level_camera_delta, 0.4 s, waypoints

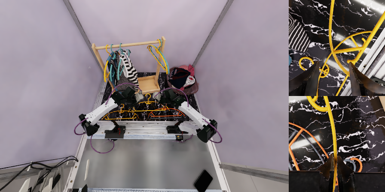R 130 775 400, -61 72 33, 28 -20 94, 5. L -111 751 368, 40 87 30, 41 13 -90, 43. Camera 952, -1 86 52, 100 1 0

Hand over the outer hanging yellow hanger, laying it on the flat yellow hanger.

R494518493492495508495 L500500500500500500501
